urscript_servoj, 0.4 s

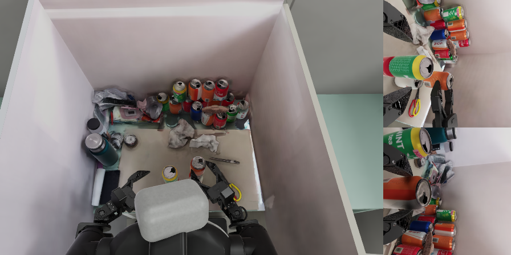R joints 48 -7 3 -140 2 6 26, 329 -93 212, 83 52 -20, 52 -85 -1, 62. L joints 51 6 5 -156 -8 24 -51, 270 77 234, 60 -72 -34, -77 -64 0, 84. Camera 35 -42 1292, 40 -2 -92, -2 -100 1
servoj([0.8447, -0.1254, 0.0496, -2.4505, 0.0317, 0.1118, 0.4479]) # right
rq_move(84) # right
servoj([0.8900, 0.1059, 0.0956, -2.7166, -0.1368, 0.4225, -0.8849]) # left
rq_move(22) # left

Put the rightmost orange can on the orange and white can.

servoj([0.8884, -0.1169, 0.0375, -2.4783, 0.0537, 0.0945, 0.5026]) # right
rq_move(103) # right
rq_move(23) # left
